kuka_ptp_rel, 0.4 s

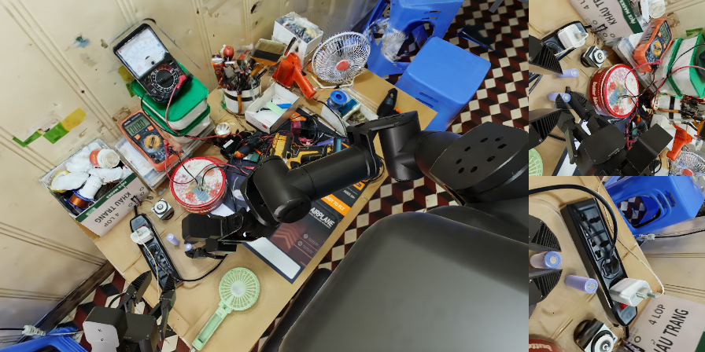R joints -26 -35 59 -114 -52 46 -22, 395 21 53, 50 50 -71, 71 -71 0, 18. L joints -72 79 -104 -131 60 13 -1, 367 112 178, 41 -70 -58, -87 -50 0, 37. Camera 160 28 856, 24 -31 -92, -80 -60 0

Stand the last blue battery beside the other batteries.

R: PTP_REL {A1 0.11, A2 -0.06, A3 0.02, A4 -0.02, A5 0.17, A6 -0.24, A7 0.09}
R: GRIP(37.6)
L: GRIP(38.0)
